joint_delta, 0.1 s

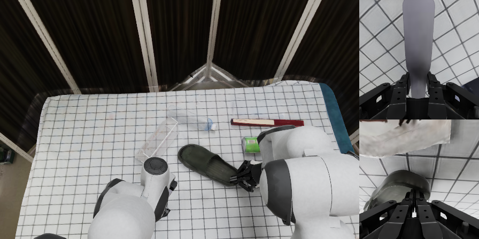R joints 25 16 -29 -154 82 131 -36, 349 -175 33, 7 65 -75, -100 0 -8, 1. L joints 7 -14 -38 -173 -15 147 -26, 220 152 71, -21 12 -97, -55 -84 2, 26. Camera 19 41 1172, 47 0 -88, -2 -100 -1

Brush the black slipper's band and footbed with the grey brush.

R501522505511506504496499 L474414513559479379489475
